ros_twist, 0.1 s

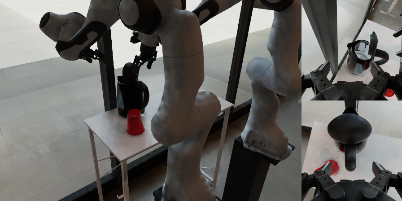R 501 52 282, 28 6 -96, 21 -98 0, 85. L 624 232 333, 19 -68 -71, -91 -39 13, 85. Camera -414 709 739, 69 -53 -49, -61 -79 0

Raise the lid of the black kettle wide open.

right_twist: {linear: {x: -0.004, y: -0.002, z: 0.027}, angular: {x: 0.00, y: 0.00, z: 0.00}}
right_gripper: {position: 0.085}
left_twist: {linear: {x: -0.003, y: 0.013, z: 0.003}, angular: {x: 0.00, y: 0.00, z: 0.00}}
left_gripper: {position: 0.085}
